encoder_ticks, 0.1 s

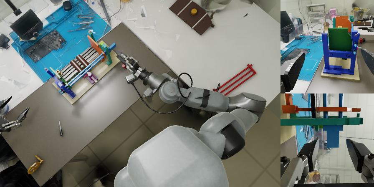R joints -65 42 1 125 -53 -27 -4, 523 -123 137, 96 28 -1, 1 0 100, 46. L joints 120 20 -56 -73 -104 -26 72, 525 329 213, 40 -90 -17, -91 -41 1, 84. Camera 98 34 1074, 22 -14 -96, -55 -84 0
1314,2521,2056,3472,1446,1742,1998,46,3415,2271,1405,1221,868,1753,2872,84

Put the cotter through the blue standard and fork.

1306,2518,2060,3476,1446,1741,2002,46,3415,2271,1405,1221,868,1753,2872,84
